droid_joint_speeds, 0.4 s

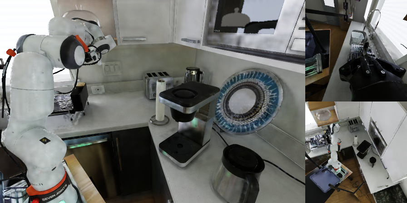R joints 18 17 23 -86 53 84 62, 310 533 380, -74 50 -45, 49 86 15, 15. Camera 26 -571 601, 61 66 -44, 72 -69 -2

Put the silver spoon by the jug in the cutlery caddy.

[0.12, 0.30, 0.01, 0.31, -0.09, 0.08, 0.08, 1.00]
